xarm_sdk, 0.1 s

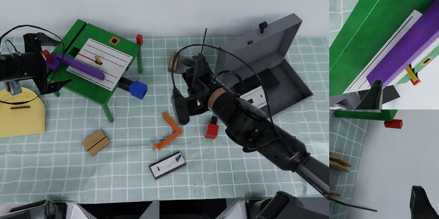R 326 -72 294, 79 41 -46, 40 23 89, 31. L 375 252 242, 52 -47 -71, 85 23 48, 92. Camera 0 2 847, 37 -3 -93, -1 -100 3
right.set_servo_cartesian([325.7, -71.8, 293.5, 117.6, 1.1, 117.9])
right.set_gripper_position(265)
left.set_servo_cartesian([374.8, 252.0, 241.7, 146.2, 30.9, 85.9])
left.set_gripper_position(785)

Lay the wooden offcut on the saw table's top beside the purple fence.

right.set_servo_cartesian([328.8, -75.5, 295.8, 117.8, 0.9, 116.9])
right.set_gripper_position(268)
left.set_servo_cartesian([348.1, 225.8, 232.1, 144.1, 16.5, 65.3])
left.set_gripper_position(788)
